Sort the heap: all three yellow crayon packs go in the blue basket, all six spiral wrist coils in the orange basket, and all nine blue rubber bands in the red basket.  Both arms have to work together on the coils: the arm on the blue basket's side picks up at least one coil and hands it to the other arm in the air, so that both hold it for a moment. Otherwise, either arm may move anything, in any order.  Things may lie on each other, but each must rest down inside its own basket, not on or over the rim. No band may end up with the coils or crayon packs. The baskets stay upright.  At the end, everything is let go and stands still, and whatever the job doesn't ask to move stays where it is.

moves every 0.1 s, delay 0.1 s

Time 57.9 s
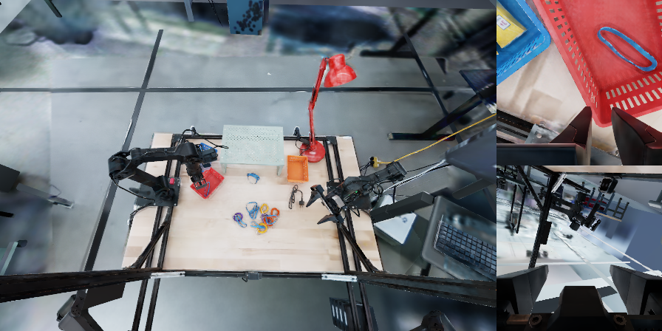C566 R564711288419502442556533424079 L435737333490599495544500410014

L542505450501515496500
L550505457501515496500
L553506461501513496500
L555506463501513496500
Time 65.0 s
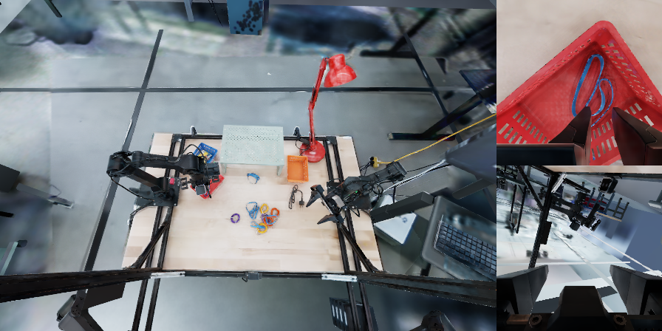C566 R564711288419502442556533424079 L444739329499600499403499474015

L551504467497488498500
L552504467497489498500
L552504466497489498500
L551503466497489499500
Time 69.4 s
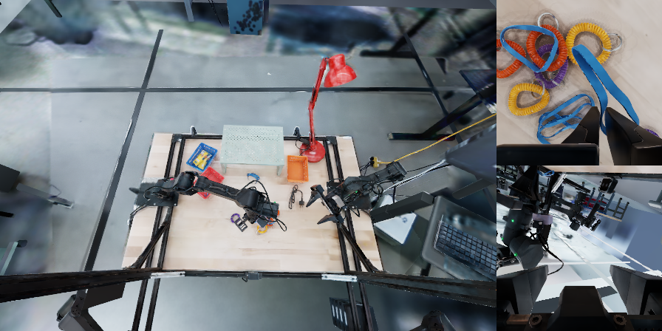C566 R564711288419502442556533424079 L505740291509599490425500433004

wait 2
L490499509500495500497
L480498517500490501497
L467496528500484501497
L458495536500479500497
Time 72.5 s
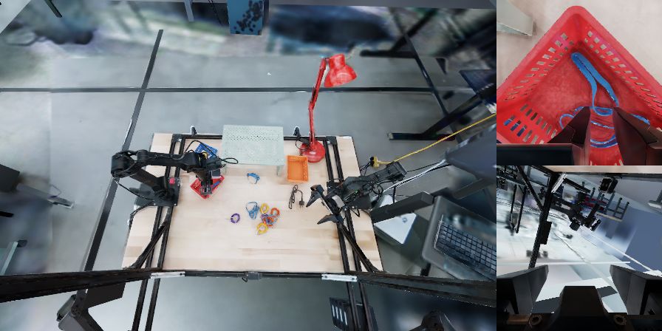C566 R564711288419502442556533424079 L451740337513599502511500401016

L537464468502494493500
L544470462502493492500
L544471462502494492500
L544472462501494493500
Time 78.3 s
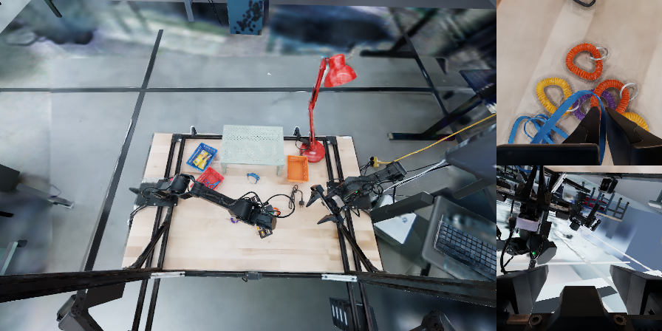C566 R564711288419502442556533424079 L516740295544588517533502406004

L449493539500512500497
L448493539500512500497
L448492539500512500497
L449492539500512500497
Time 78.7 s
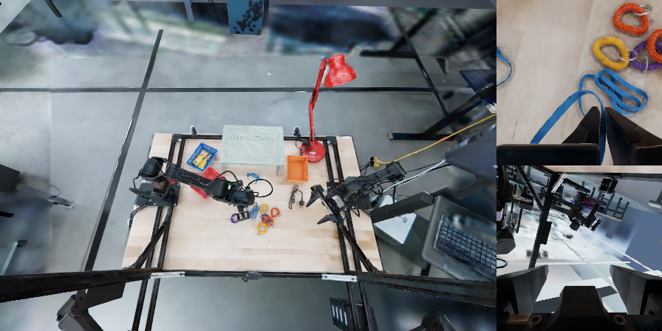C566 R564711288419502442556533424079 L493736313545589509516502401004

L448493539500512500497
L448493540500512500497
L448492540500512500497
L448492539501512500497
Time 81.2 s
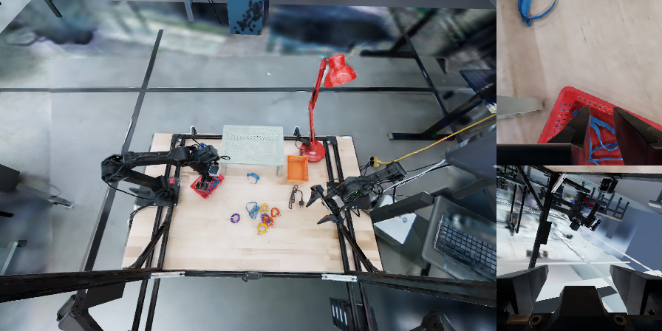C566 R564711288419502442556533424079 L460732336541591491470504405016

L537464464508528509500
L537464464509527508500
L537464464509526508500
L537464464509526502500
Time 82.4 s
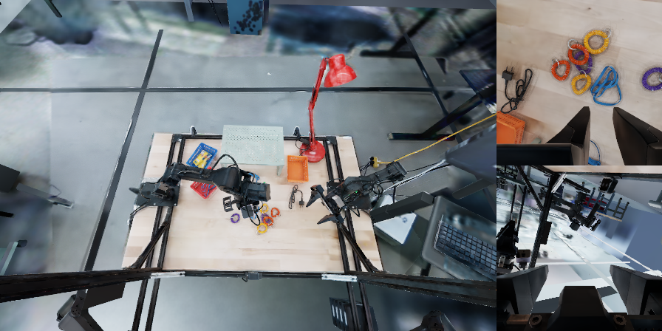C566 R564711288419502442556533424079 L501711297520598494404518479016

L499566500504500514500
L500562500503500512500
L500560501503500511500
L500547500502500507500
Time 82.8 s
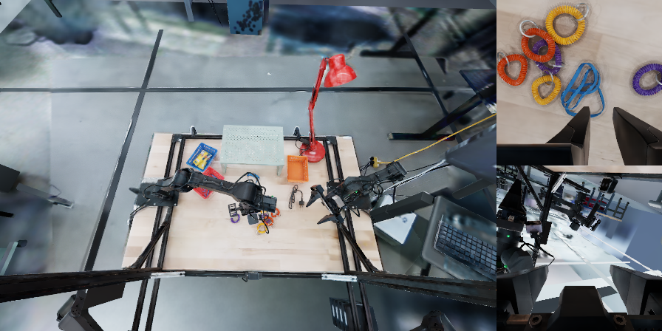C566 R564711288419502442556533424079 L500736298502600499402502478016

L500535500501500503500
L501517500
L500506500
hold
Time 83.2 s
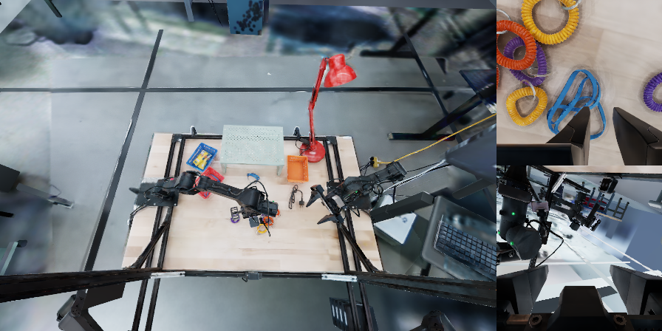C566 R564711288419502442556533424079 L500745298500600500402500478016

hold
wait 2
L500513500
L501526499
L500530499
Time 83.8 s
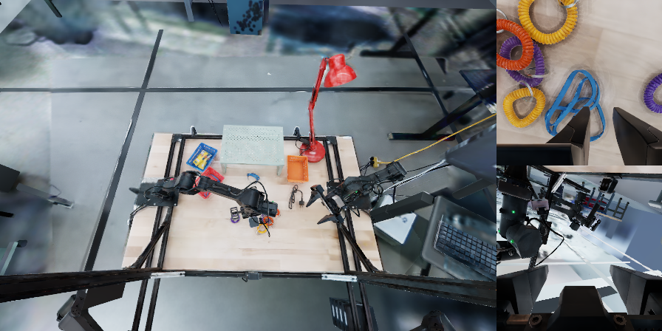C566 R564711288419502442556533424079 L500749298500600500402500478016

L500525500
L501520500
L500520500
L500512500
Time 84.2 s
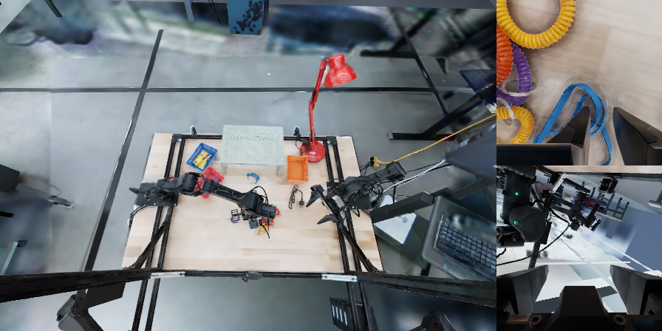C566 R564711288419502442556533424079 L500757298500600500402500478016

L500504500
L500500500500501500484
L500500500500501500484
L500500500500500500493
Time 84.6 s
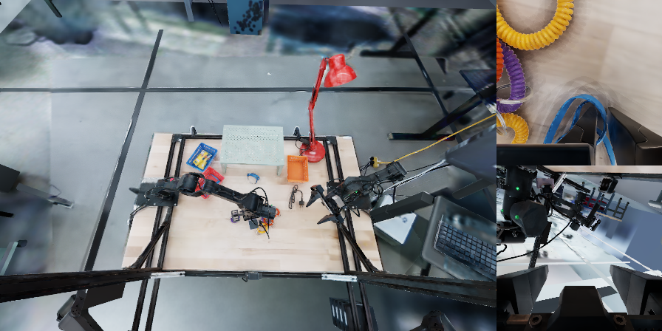C566 R564711288419502442556533424079 L500759298500600500402500479004

hold
hold
hold
L499490500
L499480501
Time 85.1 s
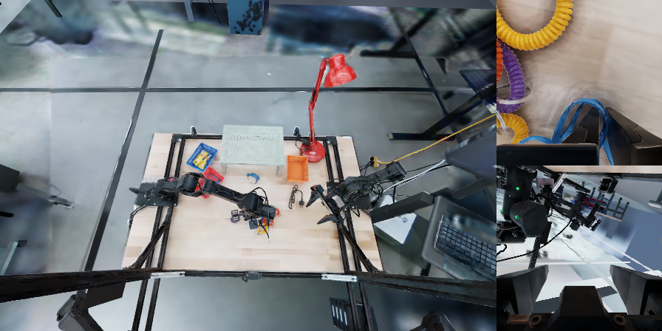C566 R564711288419502442556533424079 L500759298500600500402500479004

L500466500
L500458500
L500460500
L500467501
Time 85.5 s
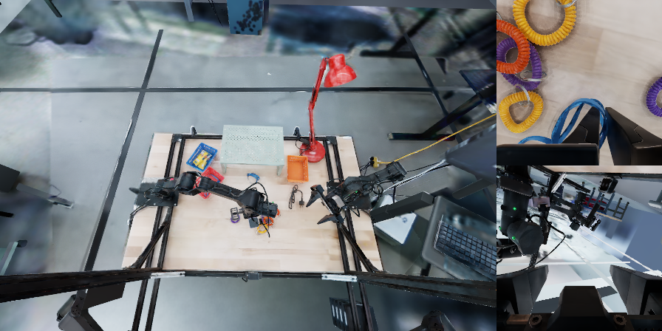C566 R564711288419502442556533424079 L500744297500600500402500479004

L500483500
L500494500
hold
hold
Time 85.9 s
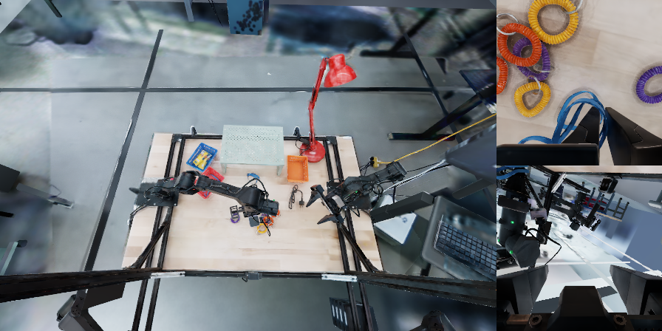C566 R564711288419502442556533424079 L500740298500600500402500479004

hold
L489500506500501500497
L478500513
L464500521500502500497
L454500526500503500497
L448500529500503500497
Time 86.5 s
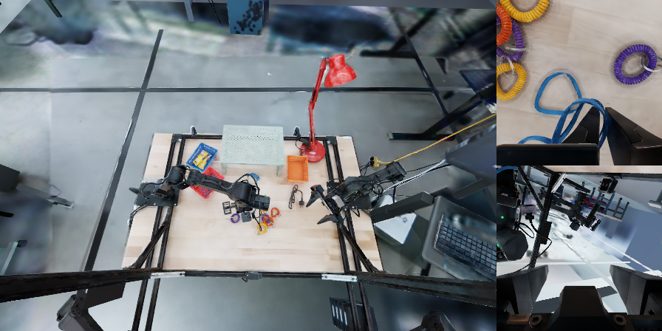C566 R564711288419502442556533424079 L487739305499600500402499481004

L446499529500503500497
L446499530501503500497
L446500530501504500497
L446499531500503500497
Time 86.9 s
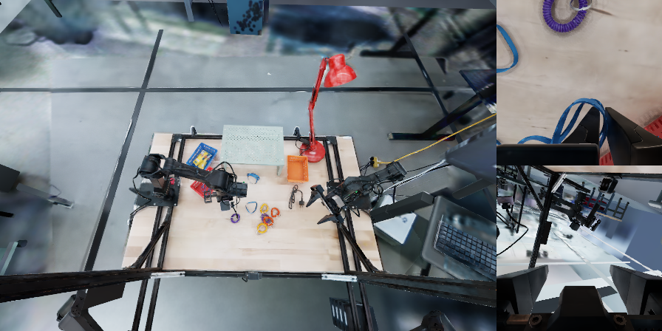C566 R564711288419502442556533424079 L465739317499600500401499485004

L445499530500503500497
L448502529500503500497
L451506527500503500497
L470522517
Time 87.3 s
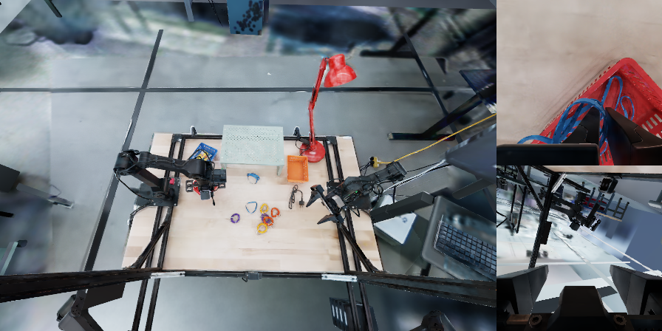C566 R564711288419502442556533424079 L444739329499600500401499489004

L487537507
L497536501
L499529501
L501515500500500500514
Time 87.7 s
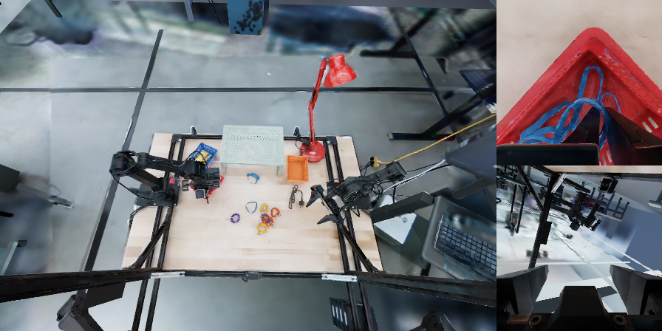C566 R564711288419502442556533424079 L440752330499600500401499490004

L500506500500500500513
L500500500500500500510
hold
hold
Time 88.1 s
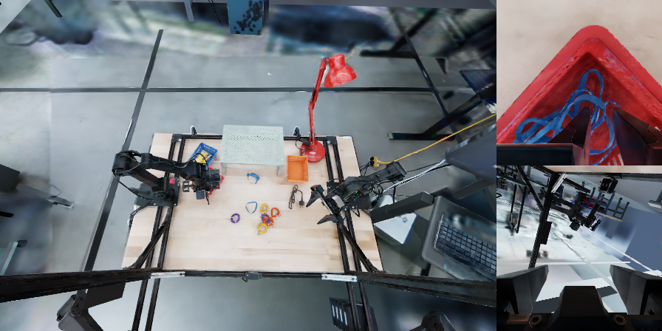C566 R564711288419502442556533424079 L440754330499600500401499490016

hold
L500485500
L500469500
L509463498500496500500
L518465495500493499500
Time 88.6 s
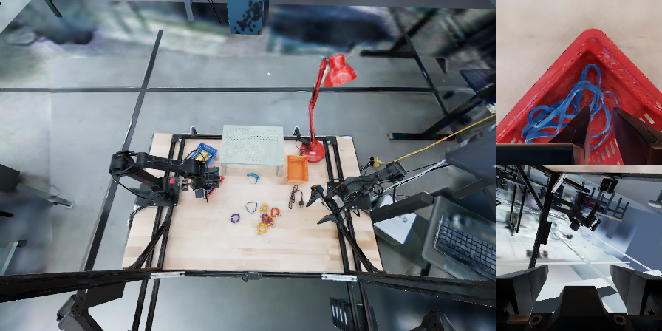C566 R564711288419502442556533424079 L440746330499600500401499489016

L528480493500480499500
L534494492500470500500
L542502490499464500500
L545503489499465500500
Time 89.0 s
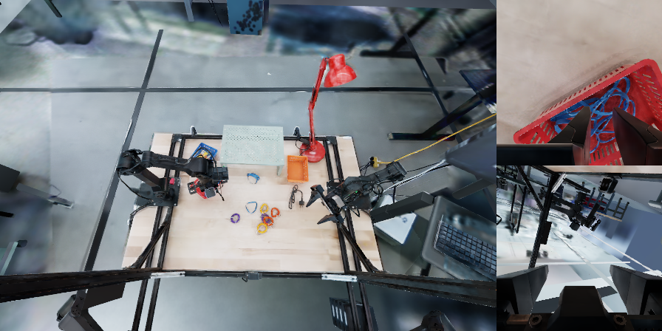C566 R564711288419502442556533424079 L455740327499600500411500454016

L547504488499465500500
L547504488500465499500
L547503488500465499500
L546503489500464500500
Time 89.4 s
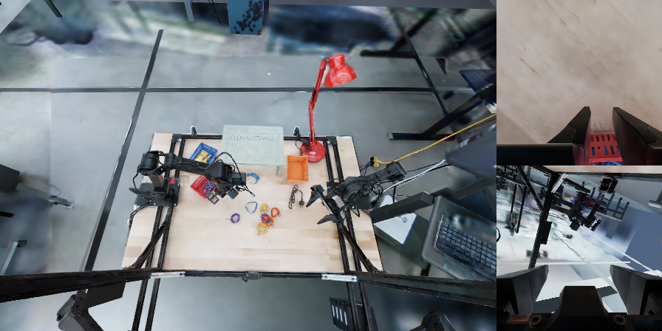C566 R564711288419502442556533424079 L474742322501600500443500418016

L547503489499464500500
L547503489499465500500
L545503489499466499500
L543503489499467500500
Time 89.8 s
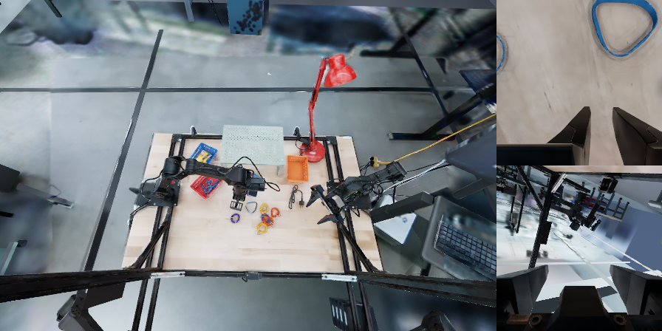C566 R564711288419502442556533424079 L493744318501600501489501401016

L533503491500474500500
L526501494500481500500
L512501497500491500500
L504500500
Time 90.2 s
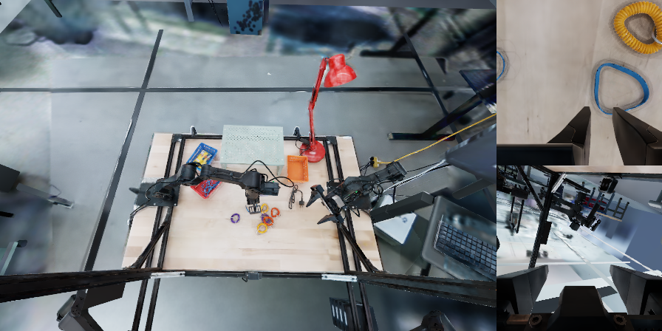C566 R564711288419502442556533424079 L503745315500600501516501401016

hold
hold
hold
L499513500500506500507
L499527500500511500507
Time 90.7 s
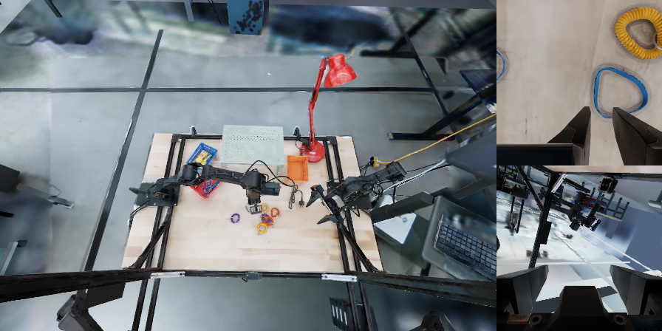C566 R564711288419502442556533424079 L504746315500600501516501401017

L499530500500510501500
L500525500500507500500
L501520500500503500500
L501519500
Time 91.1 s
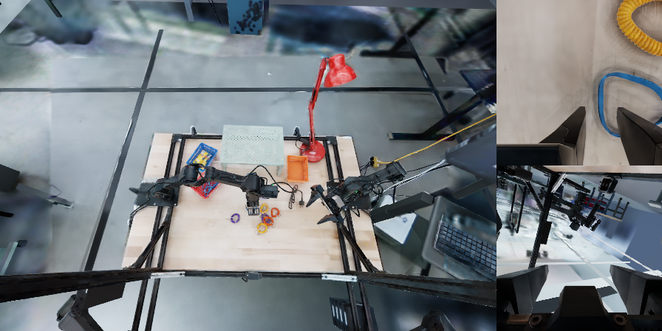C566 R564711288419502442556533424079 L503757316500600501504501400022

L500511500
L500505500
L500501500500500500478
L500500500500500500478
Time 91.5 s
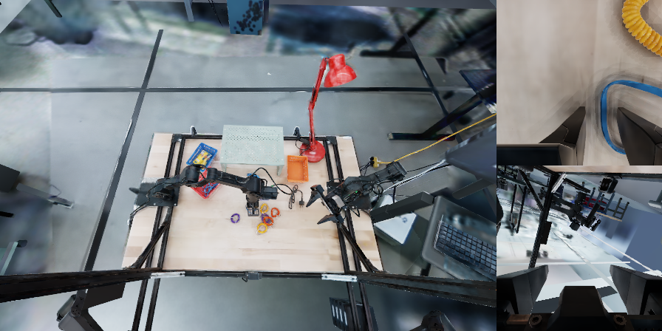C566 R564711288419502442556533424079 L503760316500600501503501400017

L499501500500500500489
hold
hold
hold
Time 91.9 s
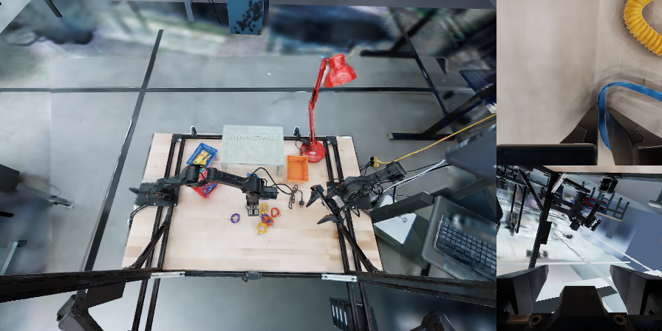C566 R564711288419502442556533424079 L503760316500600501504501400005

L500489500
L499479500
L500465500
L499458500
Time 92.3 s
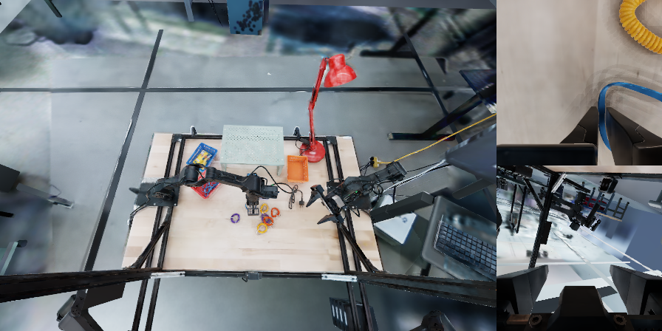C566 R564711288419502442556533424079 L503753316499600501503501400005

L501461500
L500467499
L500482500
L501493500
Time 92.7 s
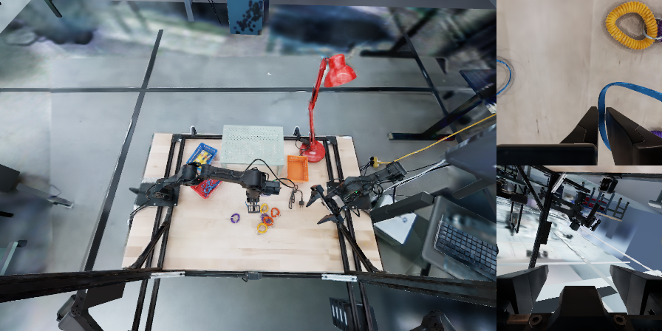C566 R564711288419502442556533424079 L503740316500600501503501400005

hold
hold
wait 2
L487498503
L474498505
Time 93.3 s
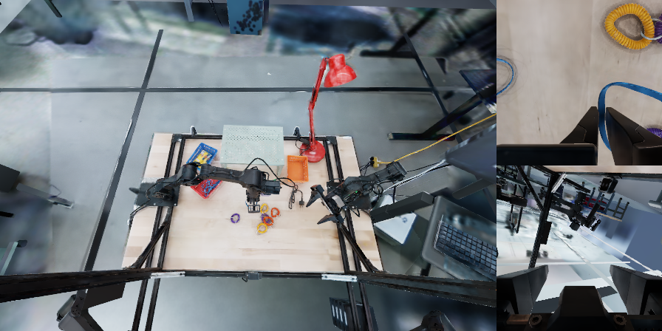C566 R564711288419502442556533424079 L503740316500600501503501400005

L458498509500501500496
L448498512500502501496
L441497513
L440497514500502500496
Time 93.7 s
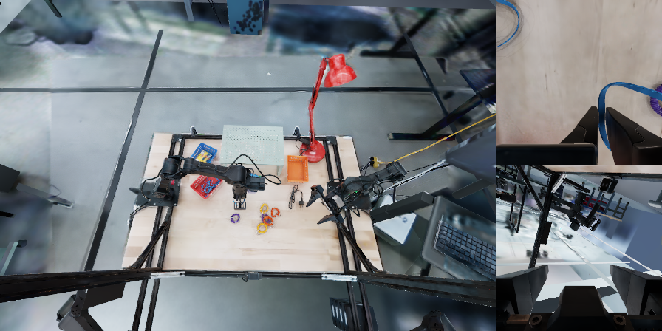C566 R564711288419502442556533424079 L482738320499600501502501400005

L439497514
L439497514500502500496
L441497518
L443498522500502500496
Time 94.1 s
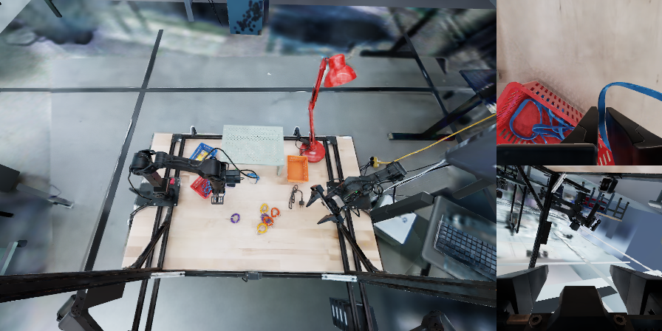C566 R564711288419502442556533424079 L458736326500600501500501400005

L451503534500502500496
L458507542
L474521531
L487534516
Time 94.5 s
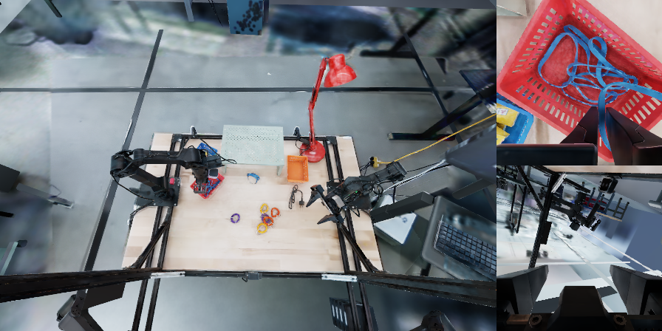C566 R564711288419502442556533424079 L441739340500600500497500400005

L496535505
L498529502
L500516500500501500514
L500506500500501500513
